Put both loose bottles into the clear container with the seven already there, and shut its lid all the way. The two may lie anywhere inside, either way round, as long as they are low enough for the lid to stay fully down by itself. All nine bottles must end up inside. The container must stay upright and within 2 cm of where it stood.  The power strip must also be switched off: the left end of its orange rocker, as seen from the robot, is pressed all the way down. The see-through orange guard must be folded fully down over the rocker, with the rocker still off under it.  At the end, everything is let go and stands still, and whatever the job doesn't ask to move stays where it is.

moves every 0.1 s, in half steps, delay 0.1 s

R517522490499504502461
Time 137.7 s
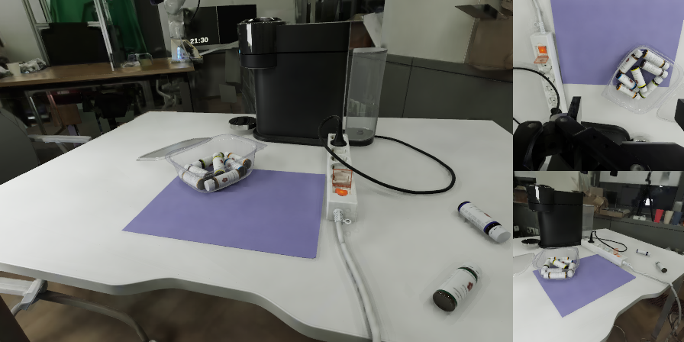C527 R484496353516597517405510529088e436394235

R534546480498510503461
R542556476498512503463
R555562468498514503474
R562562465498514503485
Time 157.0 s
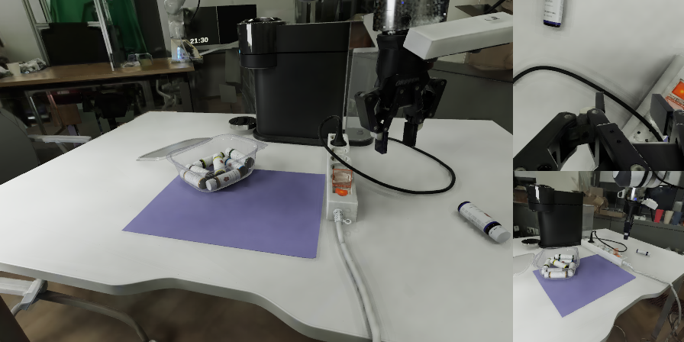C527 R560550355508600501404508474049e485419287

R554516477499506509500
R556520474500506510500
R565524471500508510500
R550520479500506510500
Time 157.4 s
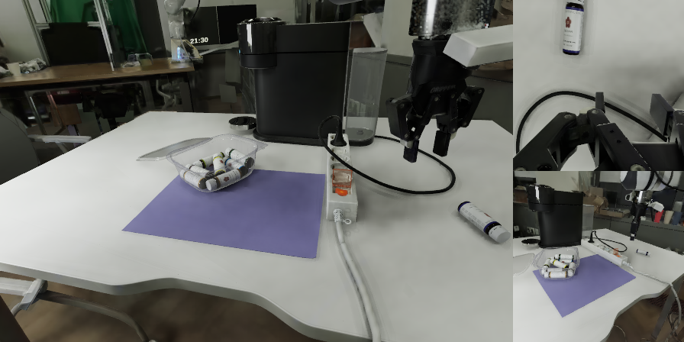C527 R570553350506600500402506479049e490422287

R552524476500506510500
R552528478500506510500
R552530478500506510500
R548528481501506508500
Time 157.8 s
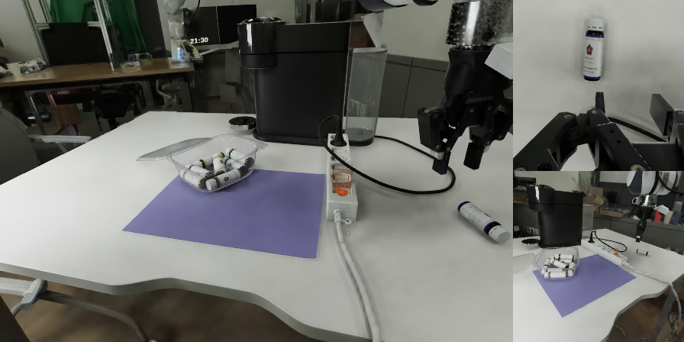C527 R579556345504600499401504485049e495427286

R538532488503504510500
R526530494503502510500
R518530498501500508500
R512526501503498507500
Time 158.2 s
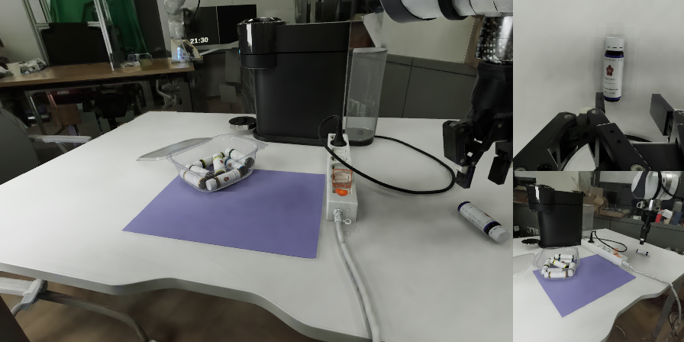C527 R586560341503600499401503489049e499433286

R506520502503498507500
R504518501503498507500
R506514499503498507500
R506514499503496507500
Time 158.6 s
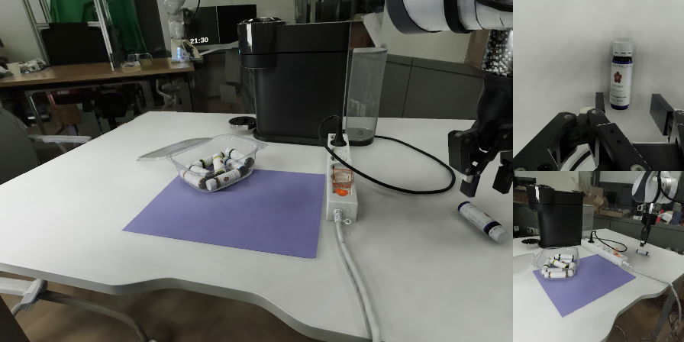C527 R588564340503600499400503491049e501436286

R506514499503496507500
R502510501503496507500
R498508503503496507500
R495504504503496507500
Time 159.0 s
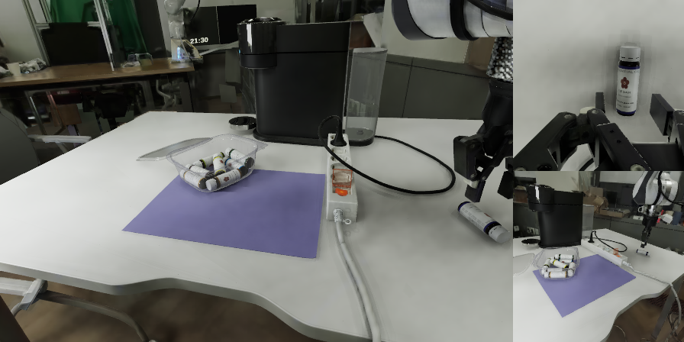C527 R590565340503600499400503491049e502438286

R492502504503496507500
R492500504503496507500
R490500503503496507500
R493500503501498506500
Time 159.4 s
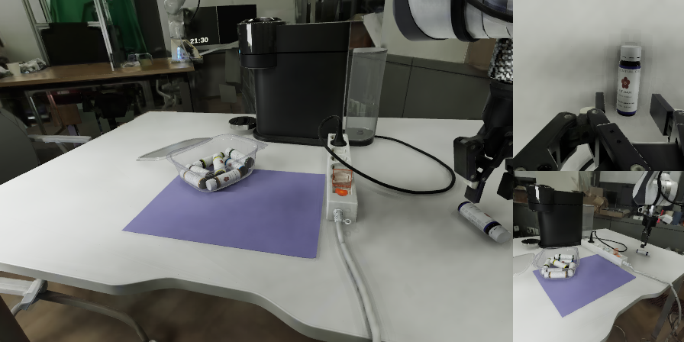C527 R590566340502600499400502490049e503438287

R496500502
hold
hold
hold
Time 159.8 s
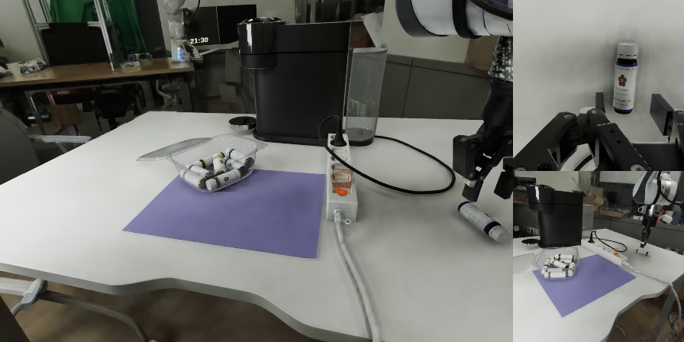C527 R589566340500600500401500489049e503439287

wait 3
R500518497
R498536496
R498546496
R501550498
R504546501
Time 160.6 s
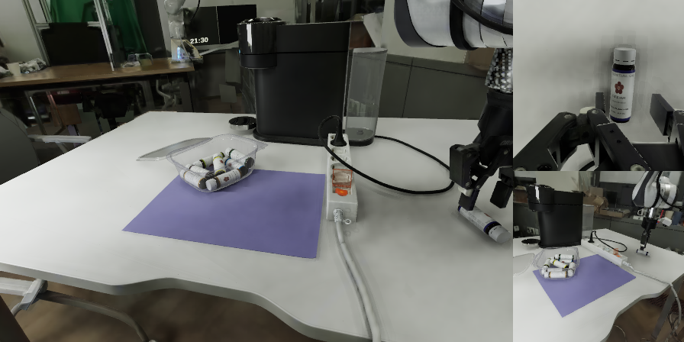C527 R588570339498600499401498490049e504440287

R504542501
R505528503
R507516505
R508504506
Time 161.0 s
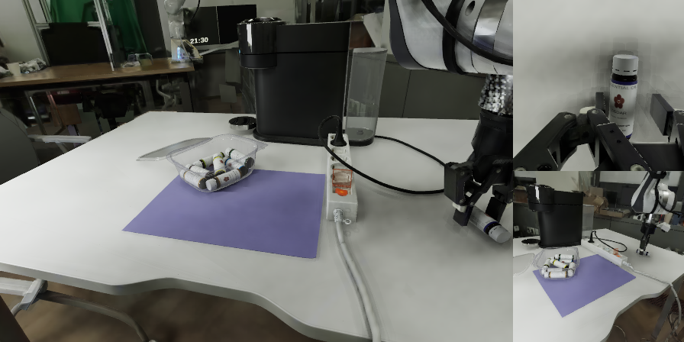C527 R587576339498600498401498490049e505444288

R508500506
R508498506503502495460
R507500505502502497460
R503502502502500497460
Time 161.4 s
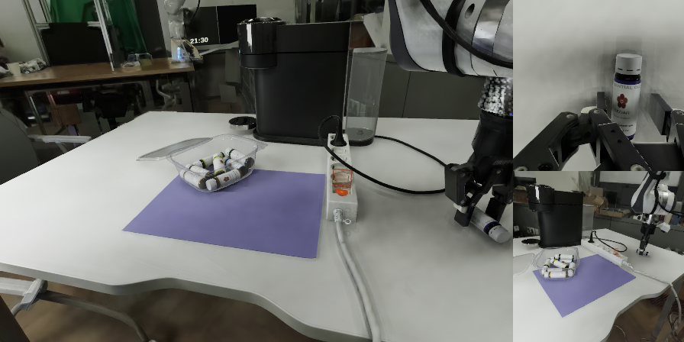C527 R588576339499600499401499490041e505444288

R502502501501500498464
R500502500501500498474
R498502499500500500477
R497502498500500500477
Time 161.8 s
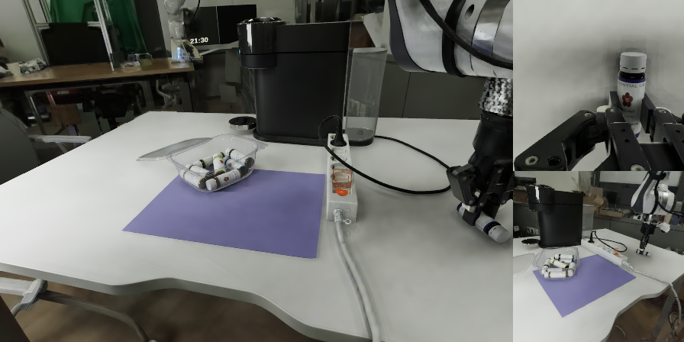C527 R589576340500600500401500490023e505444288

R497502498500500500477
R497502498
R497502498
R497502498
R497502498
R490466500
R486430502
R451402514500492500490
R417380527499486502490
R395390530499482502490
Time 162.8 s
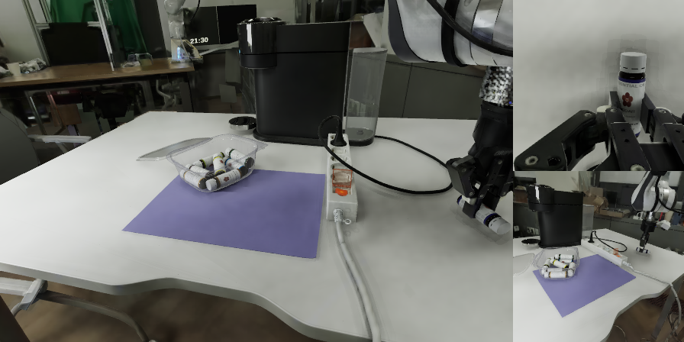C527 R587571341500600501401501489023e503440287

R385406526496480502490
R387426517494480501490
R418448505494484501490
R425454505496484499490
